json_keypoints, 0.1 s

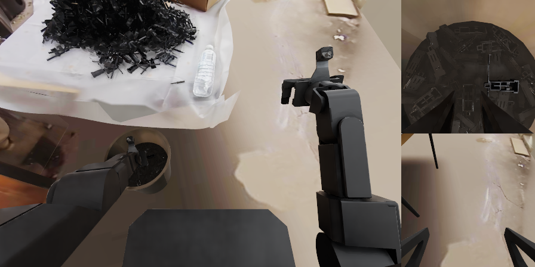R 602 -272 625, 84 -8 -54, -1 -99 13, 99. L 524 319 211, 37 9 -92, 25 -97 1, 32. Base. Camera 219 26 1017, 49 0 -87, 0 -100 0
{"right": {"points": [500.8, -262.8, 689.6, 602.3, -213.2, 617.6, 600.8, -331.5, 632.6]}, "left": {"points": [479.5, 308.4, 322.0, 530.7, 293.9, 211.3, 517.7, 344.1, 210.9]}, "base": [0.0, 0.0, 0.000]}

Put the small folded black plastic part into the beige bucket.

{"right": {"points": [500.8, -262.8, 689.5, 602.3, -213.1, 617.6, 600.8, -331.5, 632.5]}, "left": {"points": [479.1, 309.1, 321.9, 529.6, 293.6, 210.9, 516.2, 345.4, 210.5]}, "base": [0.0, 0.1, 0.000]}
